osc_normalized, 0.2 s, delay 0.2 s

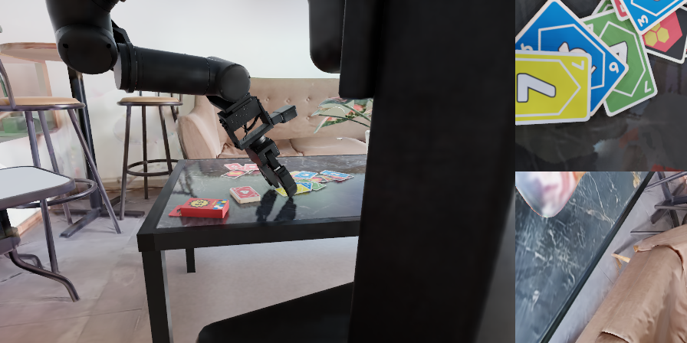R 271 -544 242, 70 41 -58, 50 -87 0, 82. L 226 5 4, 3 -51 -86, -100 -5 0, 65. Camera -410 342 256, 89 -36 -27, -38 -93 0

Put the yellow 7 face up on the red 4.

[0.000, 0.000, 0.000, 0.000, 0.000, 0.000, -1.00, -0.001, -0.010, 0.014, -0.018, -0.001, -0.006, -0.09]
